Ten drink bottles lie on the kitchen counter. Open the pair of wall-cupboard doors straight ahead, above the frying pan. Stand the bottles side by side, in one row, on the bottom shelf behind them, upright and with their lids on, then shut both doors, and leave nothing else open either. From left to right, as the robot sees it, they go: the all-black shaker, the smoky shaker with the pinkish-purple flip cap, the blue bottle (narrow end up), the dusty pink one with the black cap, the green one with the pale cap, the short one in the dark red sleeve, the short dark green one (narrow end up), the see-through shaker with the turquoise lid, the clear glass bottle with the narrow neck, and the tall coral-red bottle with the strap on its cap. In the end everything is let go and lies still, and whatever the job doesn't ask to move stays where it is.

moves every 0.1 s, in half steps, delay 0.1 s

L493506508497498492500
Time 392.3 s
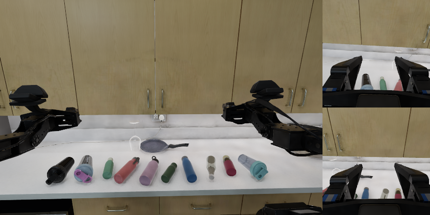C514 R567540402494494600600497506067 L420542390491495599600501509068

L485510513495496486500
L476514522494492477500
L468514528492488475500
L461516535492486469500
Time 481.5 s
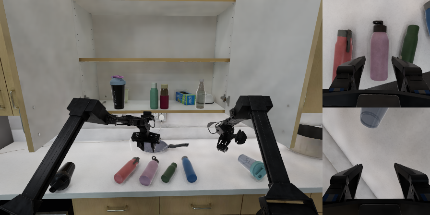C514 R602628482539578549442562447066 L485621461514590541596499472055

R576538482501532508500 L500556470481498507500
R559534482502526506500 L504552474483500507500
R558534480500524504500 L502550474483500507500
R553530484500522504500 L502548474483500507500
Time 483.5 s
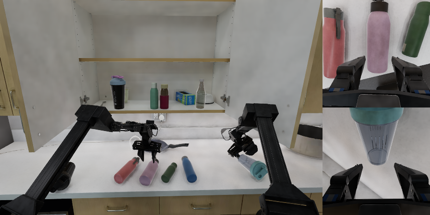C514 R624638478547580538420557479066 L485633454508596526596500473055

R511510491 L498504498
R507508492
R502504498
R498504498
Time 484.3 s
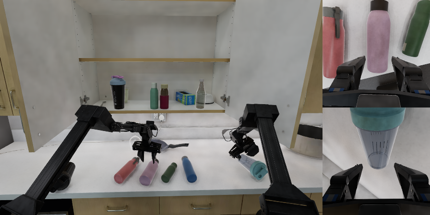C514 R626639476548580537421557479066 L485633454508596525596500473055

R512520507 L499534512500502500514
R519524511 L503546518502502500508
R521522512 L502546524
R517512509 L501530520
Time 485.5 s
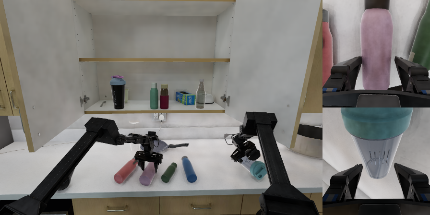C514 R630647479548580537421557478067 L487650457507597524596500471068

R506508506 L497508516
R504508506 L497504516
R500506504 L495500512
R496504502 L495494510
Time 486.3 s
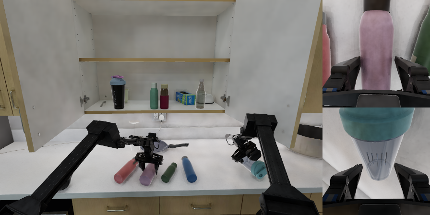C514 R632648480548580537421557479067 L487652458508597525596500471068

R496504500 L496496506
R496502500 L496496506
R496502500 L498496504
hold
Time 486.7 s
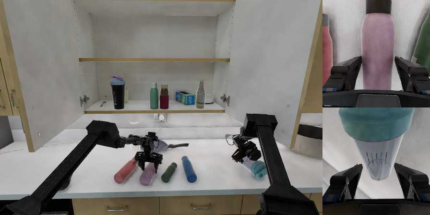C514 R632648480548580537421557479067 L487651459508596526596500472068

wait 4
R500504500
R500506502
R502508500
R500506500
R498506498
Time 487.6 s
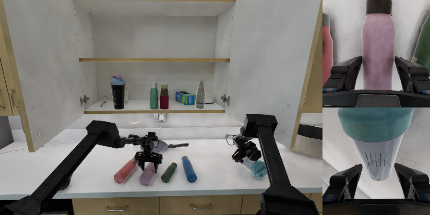C514 R633648480548580537421557479068 L487651459508596526596500472068

R498506498
R500506498
hold
hold
R498504498
R498504498
R498504498
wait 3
R498502500500502500479 L500500498498502500478
R498502500500502500479 L500500500500502500478
R498504498500502500480 L500500500500500500488
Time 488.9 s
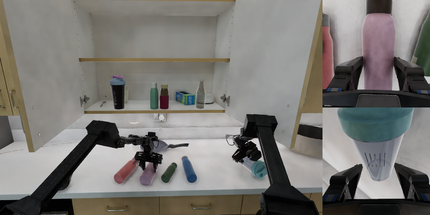C514 R633648480548580537421557479067 L487651459508596525596500471058

R498502498500500500480 L500500500500500500489
R498502498500500500480 L500500500500500500489
R498504498 L502500500500500500489
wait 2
R496484500 L500492500
R494464498 L500480500
R480444503498496498490 L500466502
R469426506498492496490 L502454500
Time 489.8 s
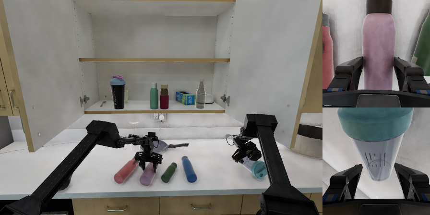C514 R632648479547581535420556478067 L486651459508597524596500471058

R451414518499480492490 L504436504
R438404527503472490490 L505420512508500497490
R456406529507478492490 L507424519510500495490
R456406529507474490490 L506416523517502493490
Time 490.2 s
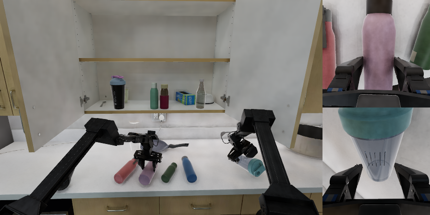C514 R620644479544582536425556464067 L486647457507597523596500471058

R452410525505468488490 L506408523519502493490
R464412523507474488490 L506416523517502493490
R454410525507472488490 L504406524523502492490
R444412522505466486490 L504398524527504490490
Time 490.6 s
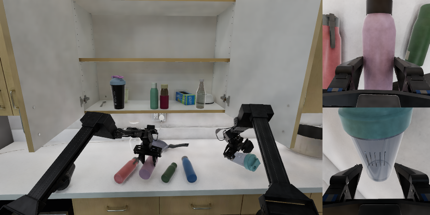C514 R612640479540582541435557450067 L486639458510595529595499470058

R458418523507474490490 L502408524523504492490
R452416523509470489490 L502404526527504490490
R447414518507464488490 L500402522529502488490
R462418519509474491490 L501416520525502490490
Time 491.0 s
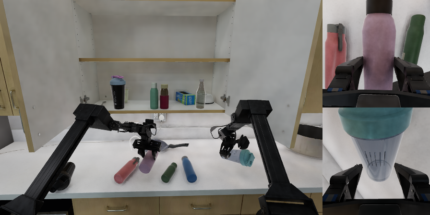C514 R602636480535581546449558437067 L486629460515591540595499468058

R454416519509472489490 L498410522527502490490
R447416514509466487490 L499410518529502490490
R437406513509458485490 L498398522535502489490
R431402513509456485490 L498392522537504487490
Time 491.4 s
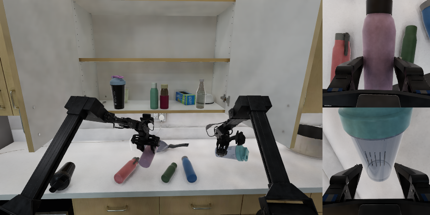C514 R593632480531581551463559428067 L486621461519585549594498467058

R433400513509456483490 L497394520537504487490
R439402510511458483490 L493396520537502487490
R443400506511458483490 L493400520537500487490
R447398506511458483490 L495400520539500489490
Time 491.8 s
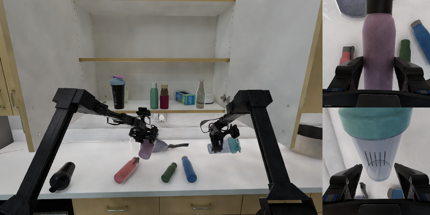C514 R581625479523579557490560421067 L485608463525573563594498465058

R452394504513460481490 L493402520537500489490
R452396502513460481490 L492400521537500489490
R454394503516460479490 L490402525537500489490
R456392503516460479490 L490402527539498487490
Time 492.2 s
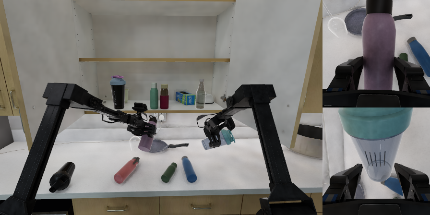C514 R570615478515576564521560423067 L484596466529557577593500465058

R462390503518462479490 L486404529539498489490
R464390501520462479490 L486404527537496489490
R468390502520464477490 L486406529537496489490
R470388502520464475490 L484404529537494487490
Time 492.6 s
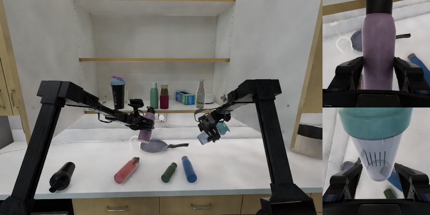C514 R564606476509572569544559432067 L482587470531542585594501465058

R472390504522464476490 L484404529537496489490
R476390504522466476490 L482404529537496489490
R477390508524466476490 L482402529537496489490
R479390508524468474490 L484400529539494489490
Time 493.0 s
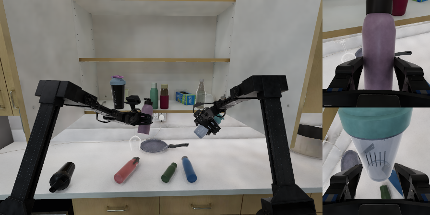C514 R559594476502566575569553451067 L480576474530523592595502468058

R477392510524468474490 L484402529539494489490
R479392512526470474490 L486404531539494489490
R479392514528470474490 L482412529535494489490
R477390516528470472490 L482426527533494490490
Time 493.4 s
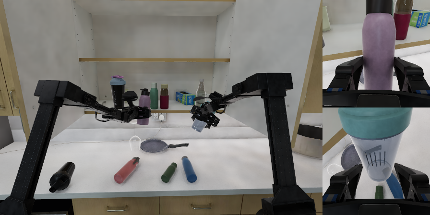C514 R555585477497561579586542471067 L477562478528503596596502472058

R477388518530472472490 L484440525529496492490
R476386522530472472490 L484442523527496492490
R476384524532474472490 L484448521525496494490
R478386524532476474490 L487450517523496494490
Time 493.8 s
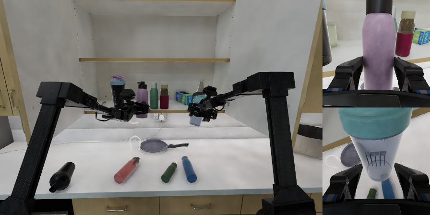C514 R550578479492555583596526492067 L475555481526488596597502474058

R480388525532478478490 L489454515521496493490
R482394525530482480490 L489456513521496493490
R484402523527486484490 L489460513518496495490
R484410523527488484490 L489462511516498497490
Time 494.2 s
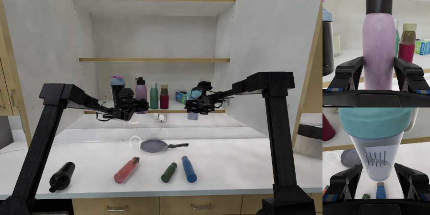C514 R547570483488548587599511507067 L474550483524479595597501476058

R486422521523490488490 L491470509512498499490
R491432519521492492490 L494476506508498499490
R495442516516494495490 L498482504506498498490
R497452512514498499490 L498484504506500498490
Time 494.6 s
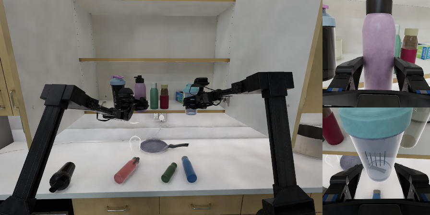C514 R545565485486543589599503514067 L473548484523476594597501477058

R499458508512500503490 L500482502506500498490
R499460508510500503490 L498484502506500498490
R500460506510500503490 L498486502
R502460506510502503490 L500492502
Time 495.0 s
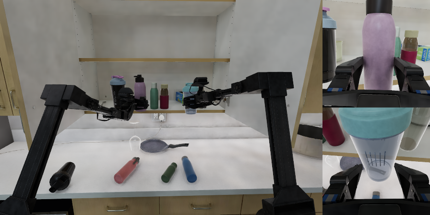C514 R544564486486541590599502515067 L473547484523474594597501477058

R504466504508502503490
R500474502
R500480500
R500484500
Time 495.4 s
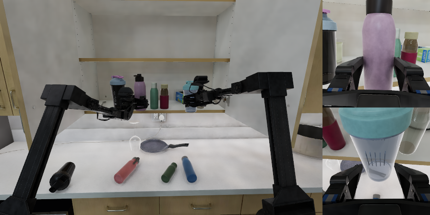C514 R544562486486539591599502514067 L472546484523474594597501477058

R500486498
R500488498
R500488498
R500492500
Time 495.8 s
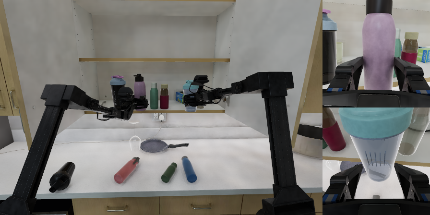C514 R544560486486538591599502514067 L472546484522474594597501477058

R500494500
hold
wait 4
R503500518 L503500520
R499500538 L503500540
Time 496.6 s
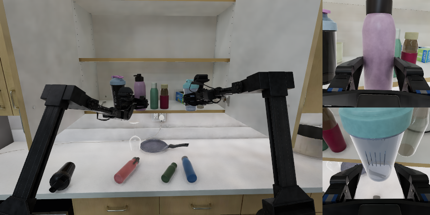C514 R544558487486537592599502514067 L473546485523473594597501477058

R500512558500500500490 L504502558498500502490
R501532568 L501500566
R505536567 L499500562
R503536562 L500498556
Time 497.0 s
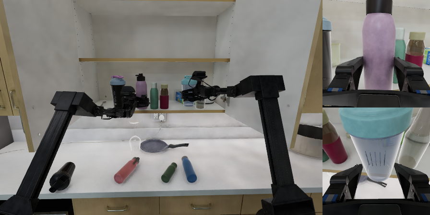C514 R542555495485535593599502515067 L473547494523474594597502477058

R508536555 L503498546
R510534549 L503496540
R514534533 L500494524
R516534529 L501494518
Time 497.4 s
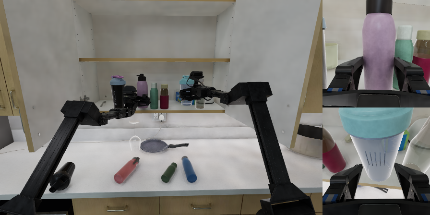C514 R541556503484535592599503516067 L474547502523475594597502477058

R514536529 L499496518
R516536525 L499494514
R516538521 L499498510
R517538519 L497496510
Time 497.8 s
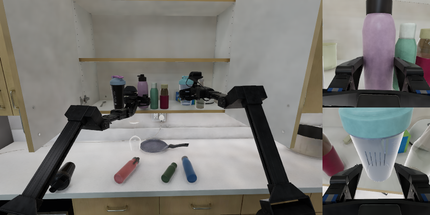C514 R540556507484535592599503516067 L474548505523475594597502477058

R517540517 L499500510
R517542515 L499504508
R515544511 L498506504
R517540509
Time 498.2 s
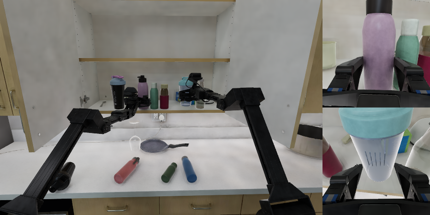C514 R540558508484535592599503516067 L474550507523475594597502477058

R518534507 L498494500
R518534507 L498494500
R518534507 L498492500
R518534507 L498494500
R516532505 L498492500
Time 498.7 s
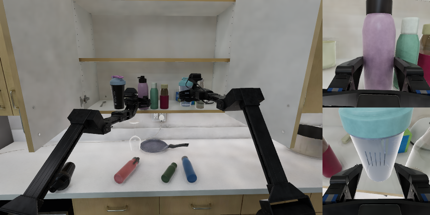C514 R541560509485536592599503515067 L474551507523475594597502477058

R516526505 L498494500
R512518503 L498492500
R502514500 L500492498
R498510500 L500496498
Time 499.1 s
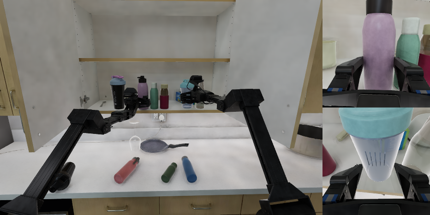C514 R543562510486536592599502514067 L474551507523475594597502477058

R498506500 L500494498
R498506500 L500494498
R496506498 L500494498
R498506500 L500494498
R498506498 L500494498
R498506498
R498504500 L500496500
R498504500
R498506498
R500506500
R498504500
hold
R500504500
R500504500500500500514 L500496500500500500514
R500504500 L500498500500500500512
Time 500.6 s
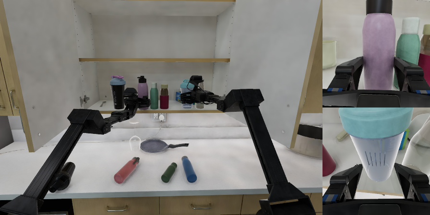C514 R543562510486536592599502514067 L474551507523475594597502477059

L500496500500500500509
R500492500 L500504500
R500486500 L500506500
R500486500 L500504500
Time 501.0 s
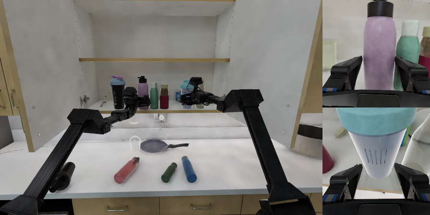C514 R543565510486538591599502514067 L474549507523474594597502477068

R500486500 L500506500
R500488500 L500506500
R500488500 L500506500
R500490500 L499504490
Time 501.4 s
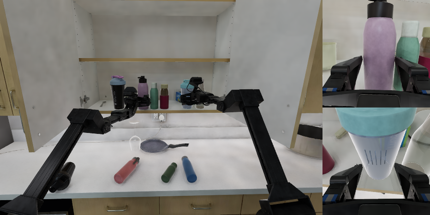C514 R543564510486537592599502514067 L474549507523474594597502477068

R500490498 L495504480
R500490500 L491500463
R500492500 L490498451
R500496496 L485502437498498504500
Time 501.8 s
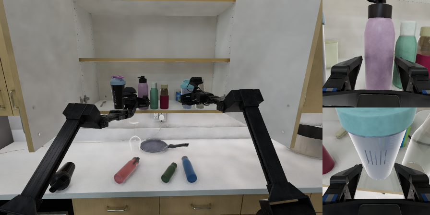C514 R543564510486537592599502514067 L473549501523475594597502477068

R500502494 L481508426497498508500
R501500492 L484512441498498506500
R501492484 L484528451493496520500
R504490476 L479548456487494535500
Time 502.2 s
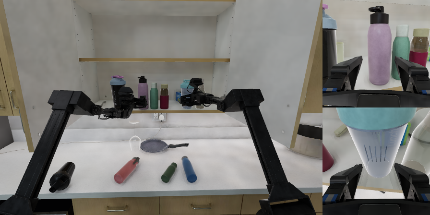C514 R543566509486537592599502514067 L470549490523477595597507478068

R505486466 L475558462483494543500
R505484458 L474560470483496543500
R506482448 L476564478481496543500
R507482438 L475566482481496545500
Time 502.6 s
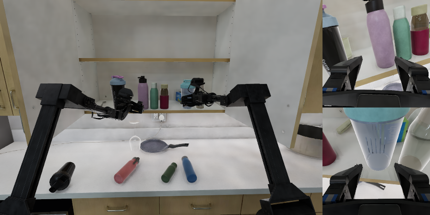C514 R544564502486537592599502515067 L466556485524491597593531480068

R491494435496500506500 L475566484481498545500
R475512432491498509500 L477568484481498545500
R454536440487498513500 L475568486481500543500
R439548451485498517500 L473568488481500543500
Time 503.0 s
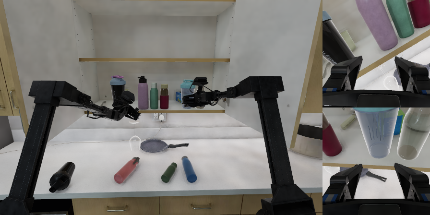C514 R543565491485540591599508513067 L462565482523507597581554477068

R450536468489496509500 L480552493486500527500
R452540474487496509500 L480550493486500527500
R448546474485500513500 L477556490486502533500
R455538479487500511500 L483548491486502525500
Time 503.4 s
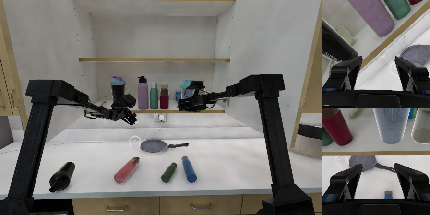C514 R535571486481545587598517513067 L459572480522518596568568472068

R450546476487498509500 L477552492486502527500
R446558476485498511500 L473558490484502533500
R455552481487498507500 L479550492486502525500
R449560478485498507500 L477552492484502525500
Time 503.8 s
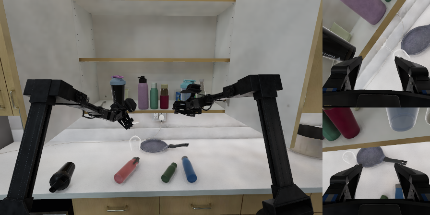C514 R527575482478547585596524512067 L455578479519528594554577466068

R444574476481500509500 L473558490482504533500
R453574480483498507500 L477550490486504525500
R449574478484498505500 L475552490484504525500
R447580478481500509500 L469556490484506531500
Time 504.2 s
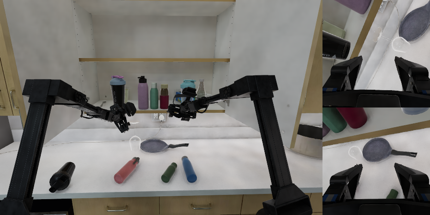C514 R520580480475551583595530510067 L451582478516536592541582460068

R455574481484500505500 L477548490486504523500
R450576476484500505500 L473552490484504525500
R448580474481500507500 L469562488480506531500
R455572479484498505500 L477554490482506523500
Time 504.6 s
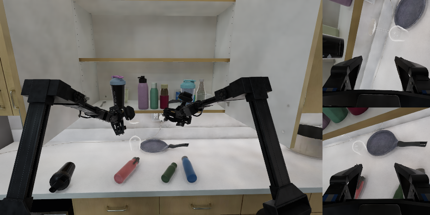C514 R512588476473555579592538506067 L446588476512546588521585452068

R454574477484500505500 L473556492482506525500
R448578474481502507500 L467562492482510531500
R458568477486500503500 L474556494484508523500
R448568474486500505500 L468562494482506523500
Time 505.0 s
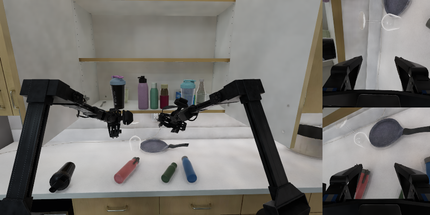C514 R504596473471559575590543502067 L441592474508554584503584446068

R446572474485502507500 L465568491478508526500
R455564479488500505500 L473564492480508521500
R451564478488498503500 L471566492480508523500
R446568476485500507500 L465570491478510526500
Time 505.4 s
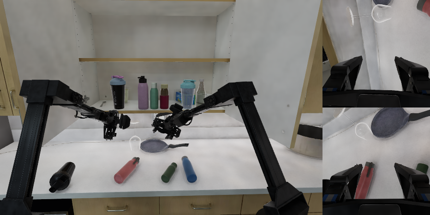C514 R498602469469561573588547498067 L436597472504561579489579440068

R457560481488502505500 L471564492480508521500
R450558474488502505500 L467566492480510523500
R444566472487502507500 L463568489476514526500
R456558477490500503500 L471562492480510521500
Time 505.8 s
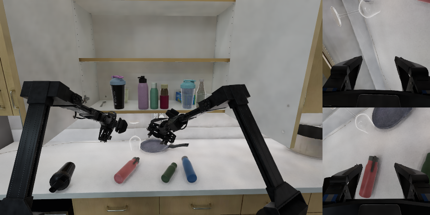C514 R490610466467564569584553491067 L429602470499569573469569434068

R452560474490500503500 L467562490479510518500
R448564474487502507500 L461568487476514524500
R458558477490500503500 L469564490481510519500
R452560472490500503500 L463564487478510520500
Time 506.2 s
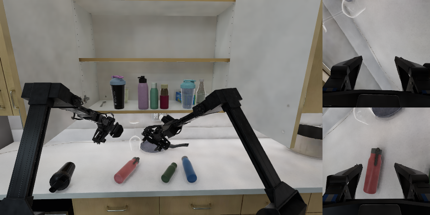C514 R482617462465566566582556487067 L423607469494574567456558431068

R448564470487502507500 L459568485474516526500
R460556475490500503500 L467558488479512518500
R458556473490500503500 L463562487479512518500
R454556473490502505500 L455566485474516524500
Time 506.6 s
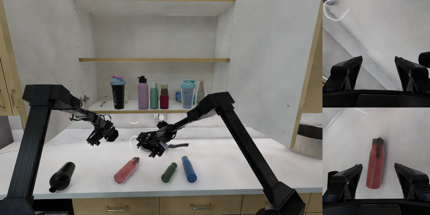C514 R476622459463567564579559483067 L417611467489579561443545431068

R450564468489502507500 L447574480470520530500
R449564464490502505500 L441574480468522530500
R452562466490500503500 L439572479468522530500
R458558469492500503500 L441570480468522528500
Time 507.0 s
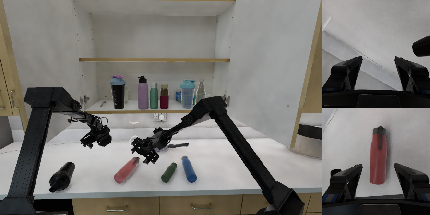C514 R469629454461568561574563477067 L408616465482584551428524435068

R464554473492502503500 L441570480466524528500
R468550476492500501500 L439570477466524528500
R472544478494500500500 L439568477466524526500
R476542478494500500500 L438568475466524526500
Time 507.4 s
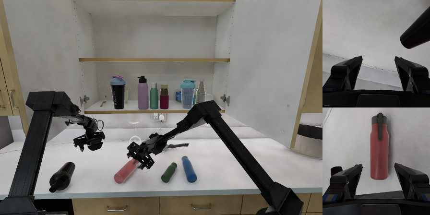C514 R463634451459569560571565473067 L397622463473587541416500445068

R485536483 L440568475464524525500
R493530487 L438566475464524525500
R499524492 L440566473464524523500
R497522492 L448560476468522522500
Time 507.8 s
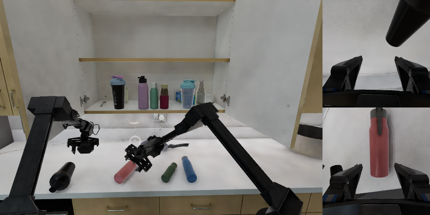C514 R461636450458569559570566472067 L385627460463588529410475464068

R497522492 L459554479473516516500
R498518494 L467550482477514512500
R496508496 L471548482479512510500
R500506496 L475546484479512508500
